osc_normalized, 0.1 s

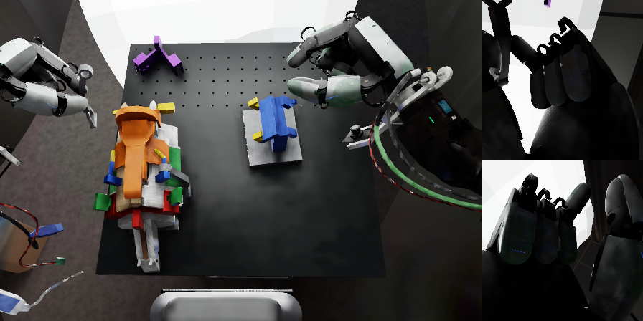R 472 -55 242, -3 99 16, -100 -2 -7, 19, tips 40 94 67, 43 53 75, 23 76 1, 39 72 -12, 53 71 -25. L 479 275 170, 18 -95 -26, 95 24 -21, 11, tips 33 -91 73, 36 -58 79, 15 -76 10, 30 -76 -4, 44 -76 -15. Camera 144 0 700, 39 3 -92, 2 -100 -3

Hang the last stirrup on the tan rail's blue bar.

[0.000, 0.000, 0.000, 0.000, 0.000, 0.000, 0.48, 0.000, 0.000, 0.000, 0.000, 0.000, 0.000, 0.000, 0.000, 0.000, 0.000, 0.000, 0.000, 0.000, 0.000, 0.000, -0.060, 0.016, -0.081, 0.102, -0.034, -0.055, 1.00, 0.000, 0.000, 0.000, 0.000, 0.000, 0.000, 0.000, 0.000, 0.000, 0.000, 0.000, 0.000, 0.000, 0.000, 0.000]
